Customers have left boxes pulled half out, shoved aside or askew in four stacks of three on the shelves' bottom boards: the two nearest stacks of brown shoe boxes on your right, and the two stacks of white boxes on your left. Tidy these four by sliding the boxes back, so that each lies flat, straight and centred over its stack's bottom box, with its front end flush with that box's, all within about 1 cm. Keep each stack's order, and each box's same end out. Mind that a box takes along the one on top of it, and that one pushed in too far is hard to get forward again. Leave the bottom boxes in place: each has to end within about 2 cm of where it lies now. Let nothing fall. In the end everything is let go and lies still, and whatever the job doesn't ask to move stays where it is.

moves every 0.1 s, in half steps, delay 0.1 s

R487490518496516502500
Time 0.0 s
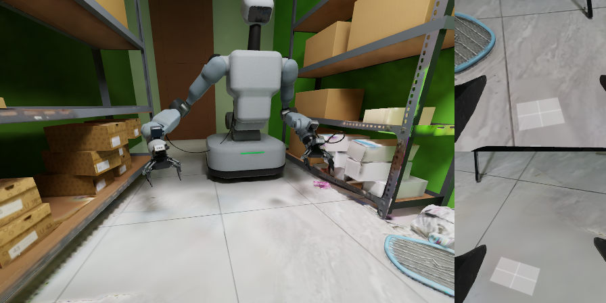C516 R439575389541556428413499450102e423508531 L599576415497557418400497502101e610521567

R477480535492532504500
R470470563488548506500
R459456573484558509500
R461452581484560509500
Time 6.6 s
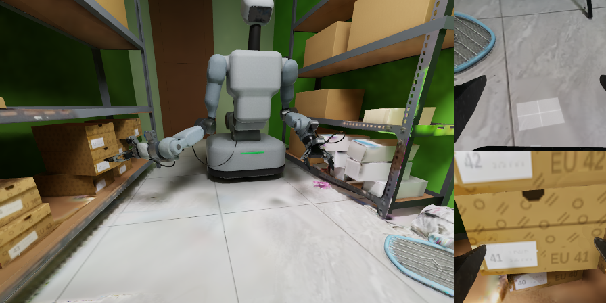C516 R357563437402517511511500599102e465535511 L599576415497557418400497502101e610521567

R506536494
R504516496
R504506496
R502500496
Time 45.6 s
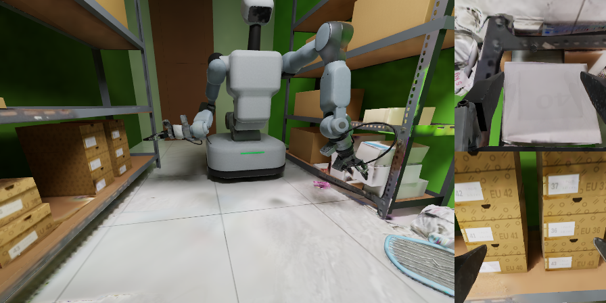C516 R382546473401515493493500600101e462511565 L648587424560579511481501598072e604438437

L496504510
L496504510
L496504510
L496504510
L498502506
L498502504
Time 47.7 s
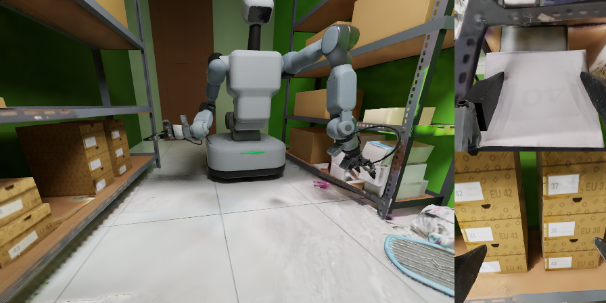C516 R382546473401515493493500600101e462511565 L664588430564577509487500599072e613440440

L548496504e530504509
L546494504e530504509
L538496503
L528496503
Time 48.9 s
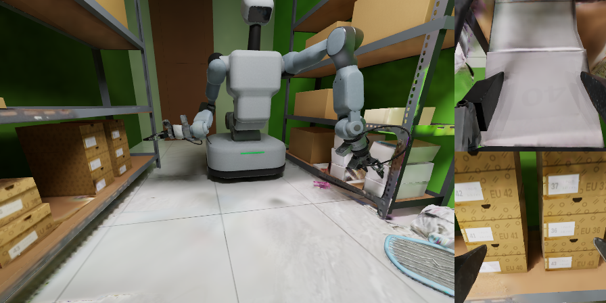C516 R382546473401515493493500600101e462511565 L673588431564576509486500599072e618441441

hold
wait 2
L476498495
L452498492
L420476511500500506529
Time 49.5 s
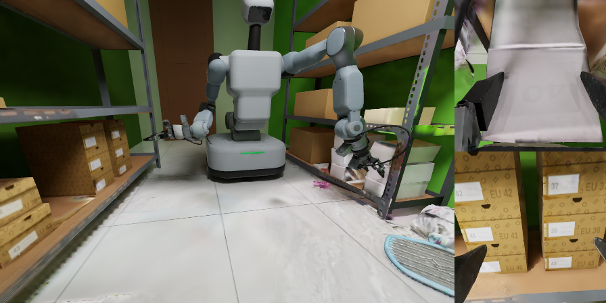C516 R382546473401515493493500600101e462511565 L673587431566575509486500599072e617440441

L407452534500500512529
L404436546499500514522
L402436548499500516507
L400434548499500516500
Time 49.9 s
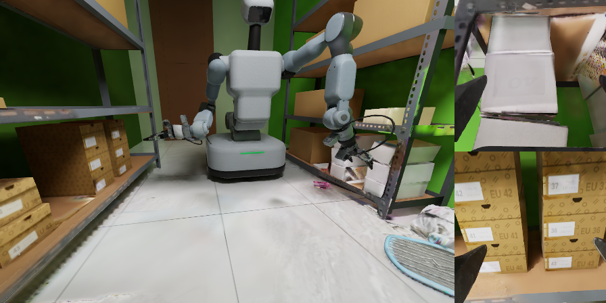C516 R382546473401515493493500600101e462511565 L657577436561579508485501599101e615427443

L402434548499500514500e467410523
L402434548499500514500e455412524
L406432546499502514500
L418440541500502512500
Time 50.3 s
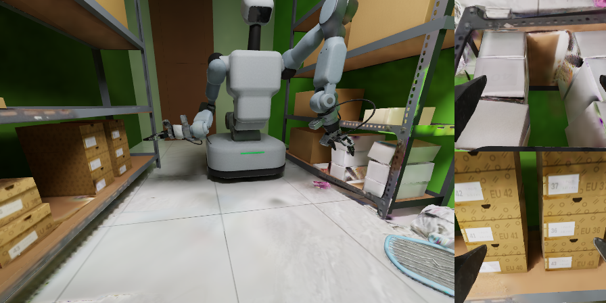C516 R382546473401515493493500600101e462511565 L637562447553584508484500599101e610409449

L425448535500502512500e467434531
L443464526500502508500e461452523
L461474517498502506500
L478490509
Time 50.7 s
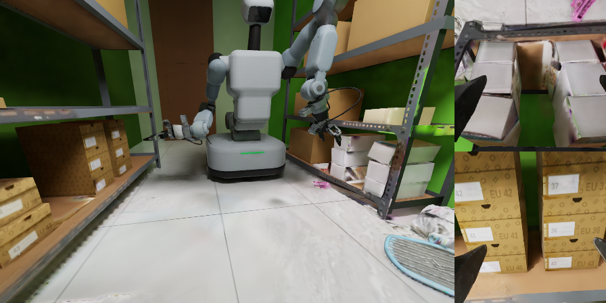C516 R382546473401515493493500600101e462511565 L627554452549587507484500599101e605399453

L488498506e492494504
L490502502e490498500
L494500502
L494500502
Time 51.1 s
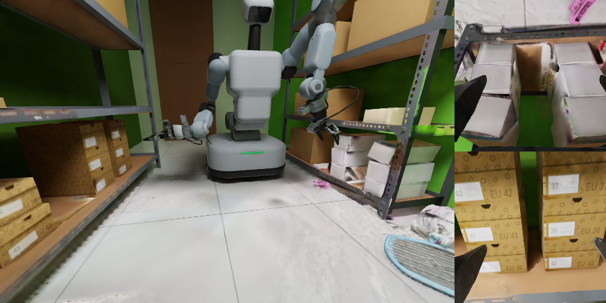C516 R382546473401515493493500600101e462511565 L627553452548587507484501599101e605398454

L494500502
L494500502
L496500502
hold
hold
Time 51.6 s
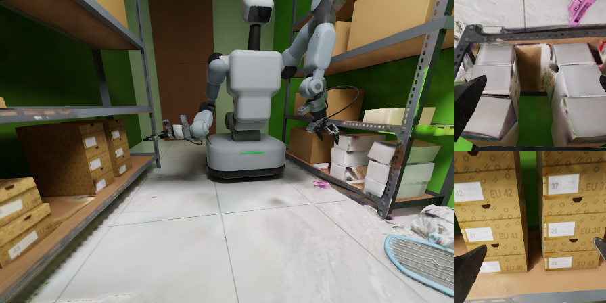C516 R382546473401515493493500600101e462511565 L626553452548587507484500599101e605398454

hold
hold
hold
hold
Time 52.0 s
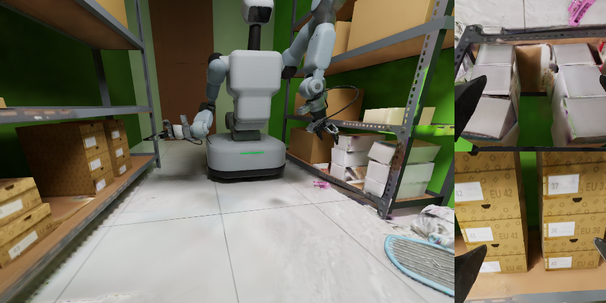C516 R382546473401515493493500600101e462511565 L626553452548587507485500599101e605397454

hold
hold
hold
hold
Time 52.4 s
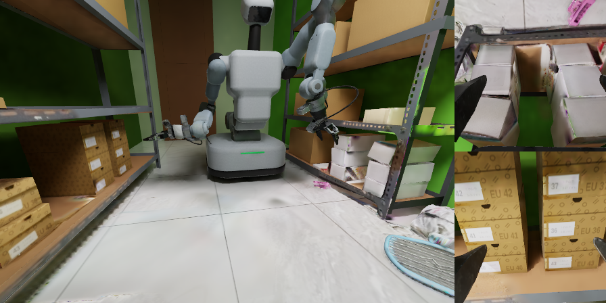C516 R382546473401515493493500600101e462511565 L626553452548587507485500599101e605397454

hold
hold
hold
hold
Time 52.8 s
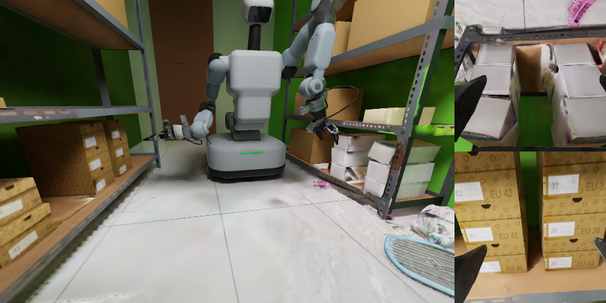C516 R382546473401515493493500600101e462511565 L626553452548587507485500599101e605397454

done
